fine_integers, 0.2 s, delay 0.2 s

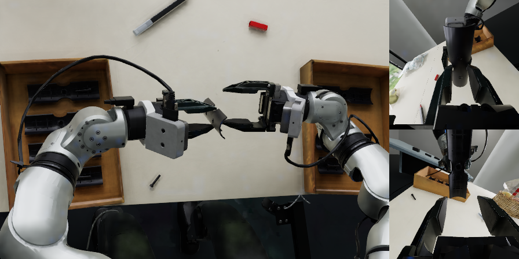R 296 7 118, 0 100 0, 89 0 45, 48. L 272 50 156, 10 -98 -16, -88 -1 -47, 24. Camera 161 223 847, 13 -21 -97, -2 -98 21
29639,676,11834,-9514,-15392,-15483,4845,27151,4960,15588,11190,-16828,15225,2396

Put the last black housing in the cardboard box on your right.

29091,3350,11622,-9990,-15122,-15326,4446,27151,4960,15588,11174,-16839,15222,1316
